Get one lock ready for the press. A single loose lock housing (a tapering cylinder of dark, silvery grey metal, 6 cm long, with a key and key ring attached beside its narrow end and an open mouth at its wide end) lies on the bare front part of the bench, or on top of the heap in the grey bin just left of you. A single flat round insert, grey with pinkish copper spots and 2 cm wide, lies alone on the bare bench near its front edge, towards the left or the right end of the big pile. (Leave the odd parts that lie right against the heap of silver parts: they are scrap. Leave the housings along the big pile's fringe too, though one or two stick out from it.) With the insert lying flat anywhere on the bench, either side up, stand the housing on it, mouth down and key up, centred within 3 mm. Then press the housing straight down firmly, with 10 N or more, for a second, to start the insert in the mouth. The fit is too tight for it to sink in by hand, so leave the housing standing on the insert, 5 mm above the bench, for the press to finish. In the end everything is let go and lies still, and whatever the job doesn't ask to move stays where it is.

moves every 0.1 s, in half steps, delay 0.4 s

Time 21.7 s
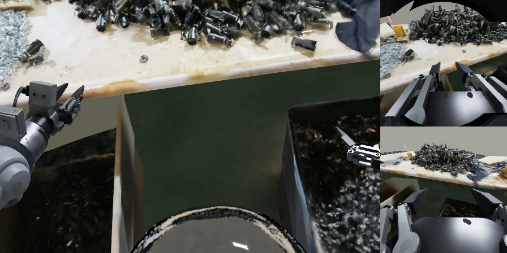C559 R567690364463527589592500538099e597700214 L418696396523540588597499475040e359651252

hold
hold
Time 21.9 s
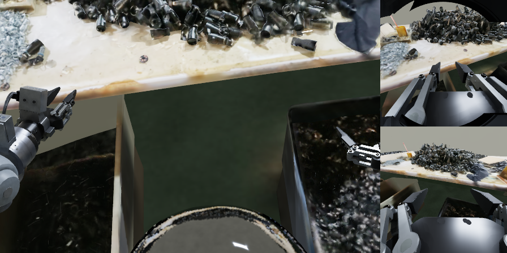C559 R567690364463527589592500538099e597700214 L415696394524540589597499474040e359649248

hold
hold
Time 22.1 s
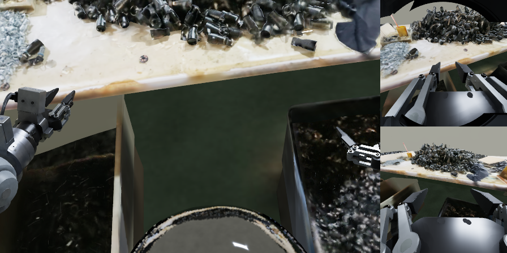C559 R567690364463527589592500538099e597700214 L415696393524540589597499474040e359649247

hold
R509500509495496495500
R518500516489492489500
R528492534488484482491e614432562
R527492545486476482491e636400579
R525496559484470478486
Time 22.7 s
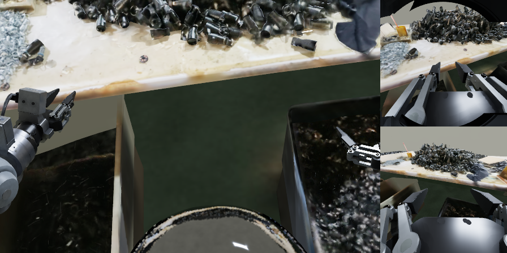C559 R567690364463527589592500538099e597700214 L415696393524540588597499474040e359649247

R518496567484466478490
R509492574486466478487e596352624
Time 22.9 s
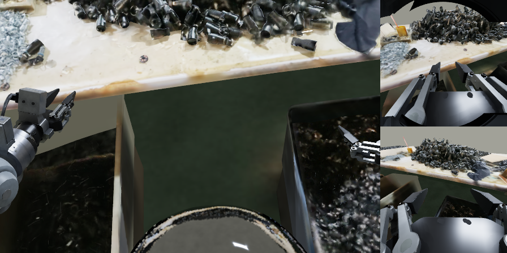C559 R568690366460533585590498543098e606696220 L415696393524540588597499474040e359649247

R503494575488468478491e576332624
R498502570489472475487
